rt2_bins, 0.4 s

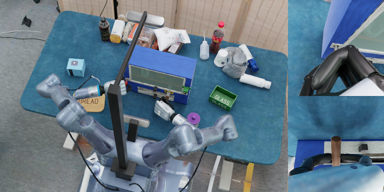R 368 -81 56, 77 1 -63, 0 100 1, 16, tips -1 96 113, -14 113 143, -20 78 90, -37 80 83, -54 81 72. L 385 144 116, 67 -23 -71, -1 -95 30, 16, tips -1 97 117, 18 112 147, 19 79 82, 36 83 73, 54 83 67. Camera -562 -215 1787, 47 13 -87, 26 -96 0

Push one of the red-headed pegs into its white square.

0 128 128 128 128 128 128 255 128 128 128 128 128 128 128 128 128 128 128 128 128 128 128 132 128 128 128 128 128 255 128 128 128 128 128 128 128 128 128 128 128 128 128 128 128
